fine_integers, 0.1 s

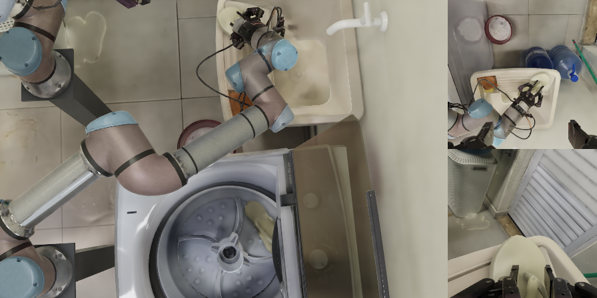R 602 441 720, -35 65 -67, 57 72 40, 34. L 377 362 1133, 51 1 -86, 0 100 1, 88. Camera 523 -193 2177, 1 15 -99, 100 -6 0
60207,44090,71956,-6198,-23807,-7934,3423,37722,36181,113343,53,26082,88,8757

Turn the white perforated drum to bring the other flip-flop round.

60456,43754,72551,-6222,-23795,-7921,3605,37723,36180,113344,53,26082,88,8760
